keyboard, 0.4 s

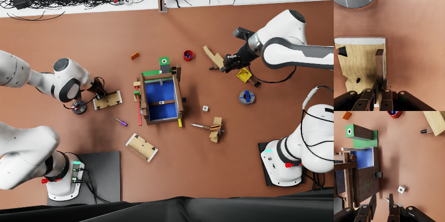R 254 898 534, -49 87 -7, 86 50 12, 25. L -354 1138 531, 25 96 8, -28 0 96, 11. Camera 1171, -1 94 35, 100 1 0

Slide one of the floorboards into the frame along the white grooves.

R> x1 L> a3 r47 s2 x10
